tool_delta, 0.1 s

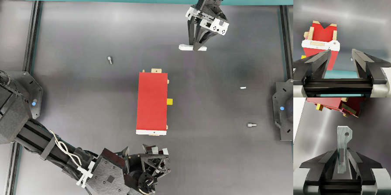R 129 692 334, -38 57 -73, -32 66 68, 14. L -36 676 30, -6 89 45, -98 2 -17, 36. Camera 812, -1 97 25, 100 1 0

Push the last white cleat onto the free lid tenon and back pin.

R568498534534512534486 L498464510503528520501
